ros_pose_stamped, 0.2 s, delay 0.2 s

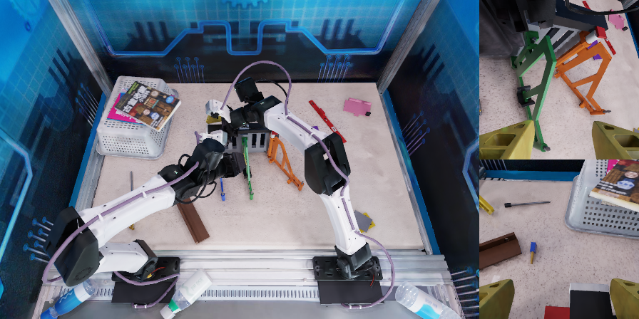R 406 114 178, -8 87 -48, 100 9 0, 67. L 280 34 202, 61 -51 -61, -17 -83 53, 40. Camera -151 12 970, 49 1 -87, 0 -100 -1
right_pose: {position: {x: 0.4058, y: 0.1141, z: 0.1776}, orientation: {x: -0.583, y: -0.634, z: -0.343, w: 0.376}}
right_gripper: {position: 0.0672}
left_pose: {position: {x: 0.2801, y: 0.0339, z: 0.2015}, orientation: {x: 0.896, y: 0.012, z: 0.335, w: 0.291}}
left_gripper: {position: 0.0402}

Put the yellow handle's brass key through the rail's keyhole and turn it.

right_pose: {position: {x: 0.4143, y: 0.0977, z: 0.2010}, orientation: {x: -0.610, y: -0.624, z: -0.326, w: 0.363}}
right_gripper: {position: 0.0677}
left_pose: {position: {x: 0.2167, y: 0.1801, z: 0.1627}, orientation: {x: 0.967, y: -0.145, z: 0.155, w: 0.137}}
left_gripper: {position: 0.0405}
